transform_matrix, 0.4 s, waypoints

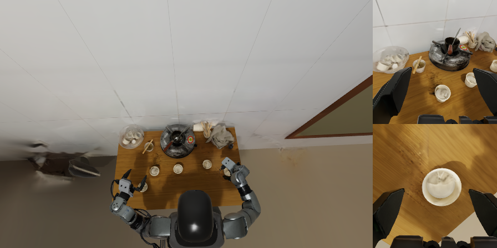R 261 -213 62, 18 19 -97, 67 -74 -2, 82. L 222 282 236, 89 -37 -28, -37 -93 4, 82. Camera 63 34 1166, 42 0 -91, -1 -100 -1
right matrix: 0.717 0.674 0.178 0.261 0.648 -0.738 0.188 -0.213 0.258 -0.019 -0.966 0.062; gripper: 0.082
left matrix: 0.270 -0.371 0.888 0.222 -0.067 -0.928 -0.367 0.282 0.961 0.039 -0.275 0.236; gripper: 0.082

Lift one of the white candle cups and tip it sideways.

right matrix: 0.720 0.670 0.181 0.265 0.646 -0.742 0.176 -0.215 0.252 -0.010 -0.968 0.063
